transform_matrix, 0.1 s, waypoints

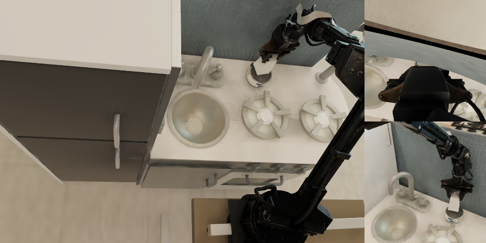R 398 -82 104, 9 2 -100, 22 -97 0, 29. Camera -18 270 701, 35 -19 -92, -2 -98 19
matrix: 0.971 0.224 0.086 0.398 0.224 -0.974 0.016 -0.082 0.087 0.004 -0.996 0.104; gripper: 0.029

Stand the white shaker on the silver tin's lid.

matrix: 0.971 0.222 0.084 0.395 0.221 -0.975 0.017 -0.086 0.085 0.002 -0.996 0.106; gripper: 0.022
